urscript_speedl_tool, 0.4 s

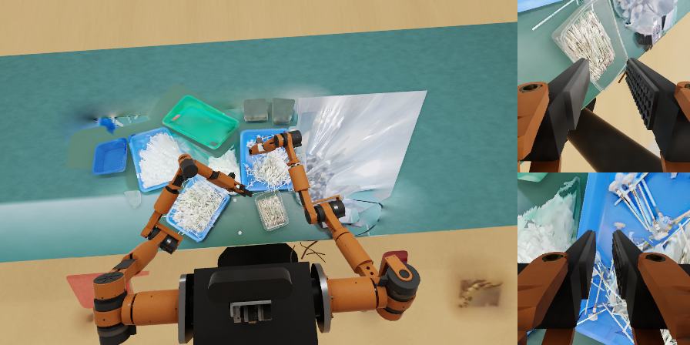R -43 1321 537, -32 92 23, 93 26 25, 14. L -71 1250 314, 67 71 -21, 68 -70 -20, 32. Camera 1447, -1 95 31, 100 1 0

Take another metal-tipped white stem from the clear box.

speedl(in_tool([-0.014, 0.000, 0.010, 0.00, -0.01, -1.76]), a=5) # right
rq_move(198) # right
speedl(in_tool([0.000, 0.000, 0.000, 0.00, 0.00, 0.00]), a=5) # left
rq_move(138) # left
